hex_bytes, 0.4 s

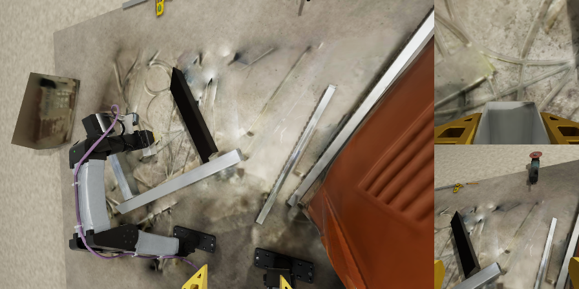R -55 228 -187, -7 44 89, 98 18 -2, 93. L -521 580 -5, -2 99 15, 98 0 18, 37. Camera 696, -36 93 -4, 93 36 0

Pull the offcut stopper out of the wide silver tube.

8008008008008008000007CE523A7584176A5DFB57
